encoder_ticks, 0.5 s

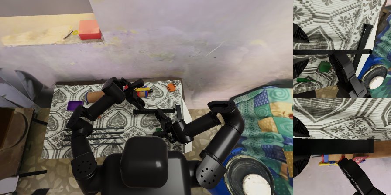R joints -97 -44 142 -146 -46 51 -64, 358 -91 102, 80 43 -42, 47 -1 88, 35. L joints -58 28 -57 -99 14 70 -84, 389 4 136, -39 -57 -72, -88 2 47, 31. Camera 72 -13 1153, 35 -1 -94, -4 -100 -1
950,1545,3661,388,1529,2633,1323,35,1386,2368,1403,919,2206,2847,1087,31

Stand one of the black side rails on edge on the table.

948,1545,3660,390,1528,2632,1323,17,1395,2368,1403,909,2207,2853,1100,30
